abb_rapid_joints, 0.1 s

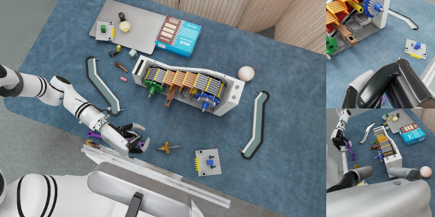R joints -39 -40 122 -119 114 31 226, 338 -319 408, 14 80 -58, 94 -30 -19, 27, tips 3 98 122, -8 124 146, -14 81 85, -30 80 74, -46 82 66. L joints -38 -91 -1 -61 -13 -88 237, 185 70 136, 47 -61 -63, -73 -68 12, 26, tips 8 96 122, 27 120 144, 22 86 74, 40 82 70, 57 84 62. Camera 138 -5 751, 24 8 -97, 33 -94 1
T_ROB_R: MoveAbsJ [-38.8,-40.1,122.4,-118.8,114.3,31.4,226.4], vmax, fine, tool0;
T_ROB_R: g_MoveTo 27.2;
T_ROB_R: Set_thumb [2.9,98.0,121.7];
T_ROB_R: Set_index [-7.5,123.6,145.7];
T_ROB_R: Set_middle [-13.6,80.8,85.4];
T_ROB_R: Set_ring [-29.8,80.4,74.2];
T_ROB_R: Set_little [-46.4,81.9,66.4];
T_ROB_L: MoveAbsJ [-38.4,-90.8,-1.0,-60.9,-13.4,-88.1,237.1], vmax, fine, tool0;
T_ROB_L: g_MoveTo 26.4;
T_ROB_L: Set_thumb [7.9,96.5,121.7];
T_ROB_L: Set_index [27.4,120.3,144.3];
T_ROB_L: Set_middle [21.6,86.0,73.6];
T_ROB_L: Set_ring [40.4,81.7,69.7];
T_ROB_L: Set_little [56.8,83.9,61.6];

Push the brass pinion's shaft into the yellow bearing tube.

T_ROB_R: MoveAbsJ [-39.9,-42.8,119.2,-121.2,108.3,25.6,224.3], vmax, fine, tool0;
T_ROB_R: g_MoveTo 33.7;
T_ROB_R: Set_thumb [3.0,98.4,120.9];
T_ROB_R: Set_index [-7.5,123.0,145.5];
T_ROB_R: Set_little [-46.5,81.8,66.5];
T_ROB_L: MoveAbsJ [-41.2,-93.5,-0.6,-59.9,-11.3,-84.1,238.4], vmax, fine, tool0;
T_ROB_L: g_MoveTo 33.3;
T_ROB_L: Set_thumb [7.8,96.6,121.4];
T_ROB_L: Set_index [27.4,120.0,144.2];
T_ROB_L: Set_little [56.8,83.9,61.7];
